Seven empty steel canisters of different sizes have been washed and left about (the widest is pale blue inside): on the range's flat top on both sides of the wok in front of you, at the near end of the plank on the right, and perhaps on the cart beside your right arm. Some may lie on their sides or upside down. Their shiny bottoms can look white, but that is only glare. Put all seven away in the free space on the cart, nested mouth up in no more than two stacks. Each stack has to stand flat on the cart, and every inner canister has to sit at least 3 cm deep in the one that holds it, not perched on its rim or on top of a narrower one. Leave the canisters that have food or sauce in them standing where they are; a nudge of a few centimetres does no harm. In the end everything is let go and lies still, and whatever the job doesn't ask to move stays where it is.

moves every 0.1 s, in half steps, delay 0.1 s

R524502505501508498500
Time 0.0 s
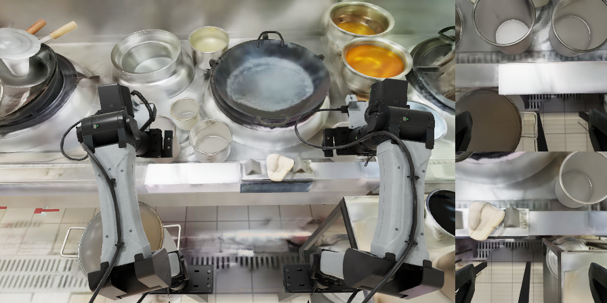C556 R579641348496591542600502504098 L451641350499587548600501500098

R548502511503518499500
R572504516504526497500
R582504519504530497500
R574504517504526497500
R577500516504526497500
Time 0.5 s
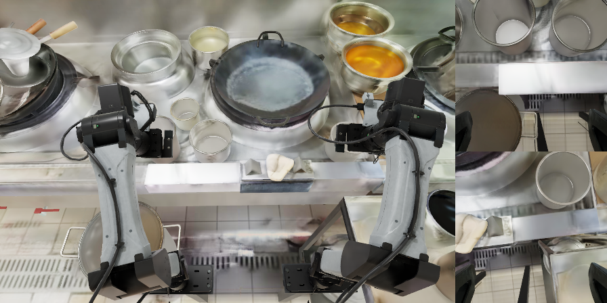C556 R591642351504590544599501488098 L451641350499587548600501500098

R582496519504530496500
R589492520506532496500
R590488521509534496460
R591484519509536496460
R591484519509536496466
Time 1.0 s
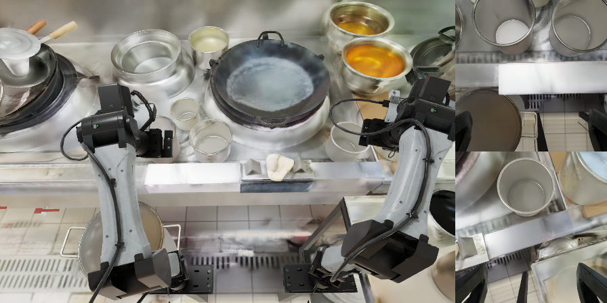C556 R608644354514589543595500470059 L451641350499587548600501500098

R593486520509536496484
R594488518509538496493
R592488517509538496500
R592488517509538496500
R594490518509540496500
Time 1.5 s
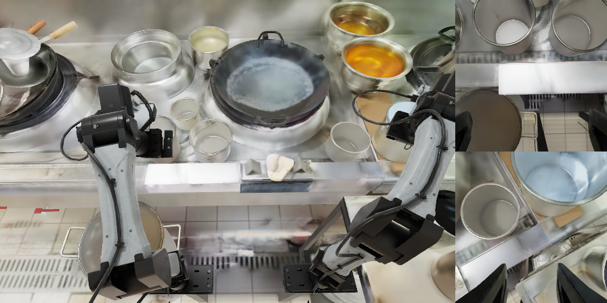C556 R625644358525587542587499451044 L451641350499587548600501500098

R592492517509538496500
R592496517509540496500
R595498516509542496500
R589498515507540495500
R585502514507538495500
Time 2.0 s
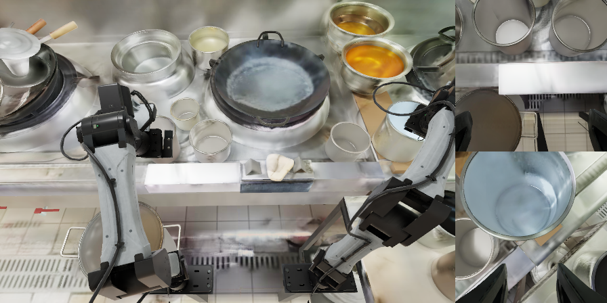C556 R642646362536586538574499433044 L451641350499587548600501500098

R575502511507536495500
R568500507509532496500
R558498505509530496500
R543492504507522495500
R537492503506520496500
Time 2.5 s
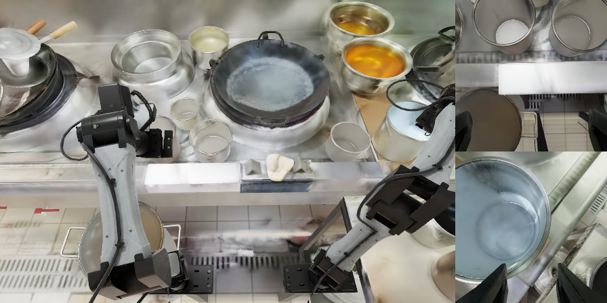C556 R652649364542584533563499422044 L451641350499587548600501500098

R536492505506518496500
R535494502506518496500
R533498501504516496500
R533496501504516496500
R532494503506516496500
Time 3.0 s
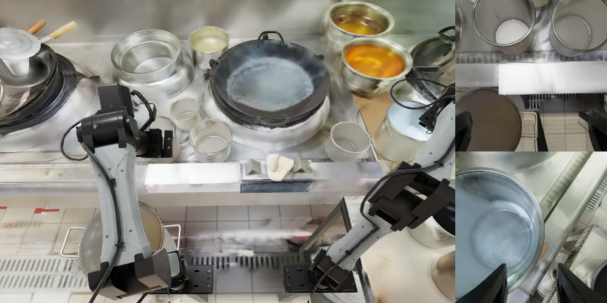C556 R656651365545584531558499419044 L451641350499587548600501500098

R532494503506516496500
R525492499506512496500
R521490499504510496500
R517488497504508496500
R514488498504508496500
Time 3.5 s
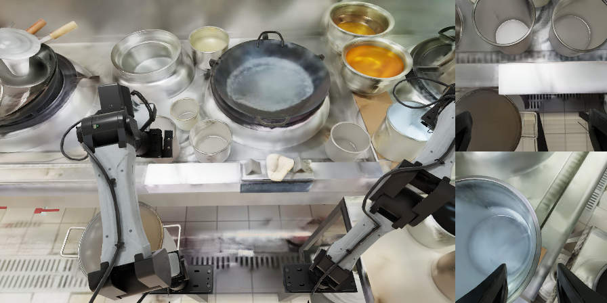C556 R658651366546584530556499417044 L451641350499587548600501500098

R514488498504508496500
R514490498504508497500
R513492497504506497500
R508494497
R503500499
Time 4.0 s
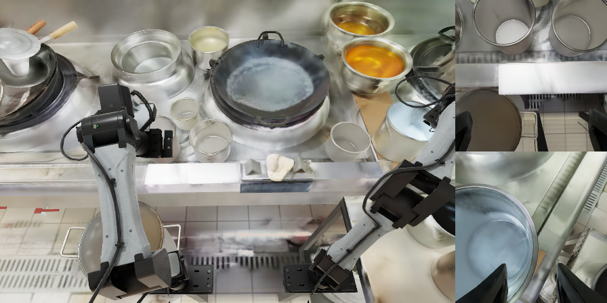C556 R660650365548582530553500415044 L451641350499587548600501500098

R500500500
hold
hold
R511518505
R521534511
R531564513
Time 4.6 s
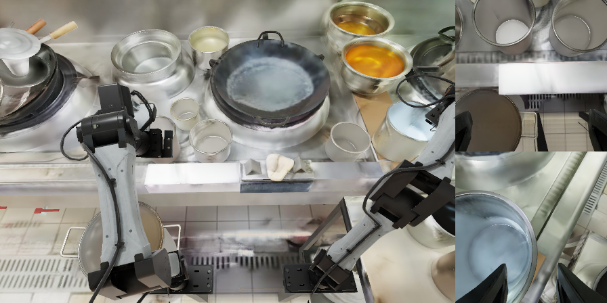C556 R662649367551579533552501415044 L451641350499587548600501500098

R534592513492498507500
R528602512491498509500
R521596513491496509500
R510574512492494507500
R505560512495494506500
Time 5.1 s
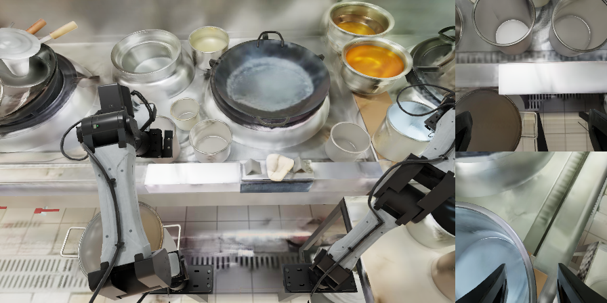C556 R670662370551580531550501414044 L451641350499587548600501500098

R497544505495494506500
R493534501495494506500
R492528498495494506500
R492526498495494506500
R492526498495494506500
R492526498495494506500
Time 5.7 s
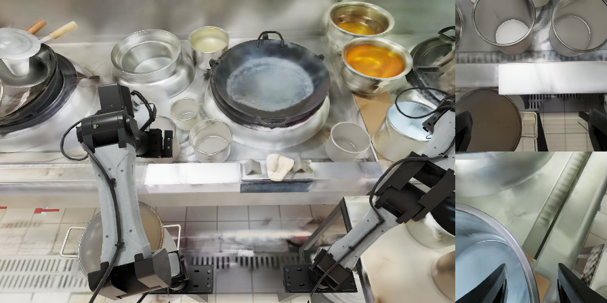C556 R671665371551580531550501414044 L451641350499587548600501500098

R492524498496494504480
R494516499496496503480
R497506501499496502490
hold
hold
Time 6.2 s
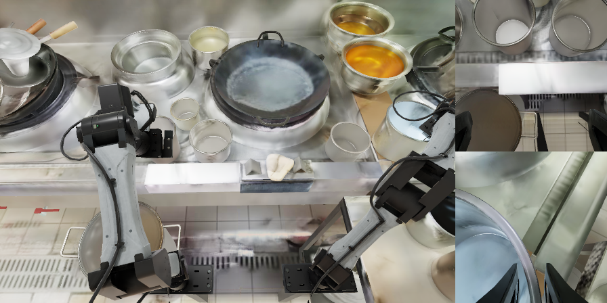C556 R670668371548582530553500415024 L451641350499587548600501500098

hold
R500496500500502500476
R500496500500502500476
R502498501499502497490
R503496499499502497489
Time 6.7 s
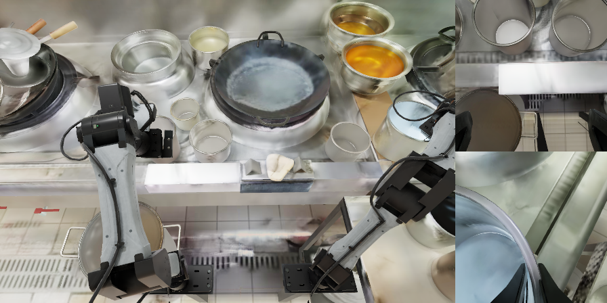C556 R669668371547582531553501415011 L451641350499587548600501500098

R503498499499502497489
R501484498
R499470497
R500458496
R500448500
R501438503504500496490
R501428507507500495490
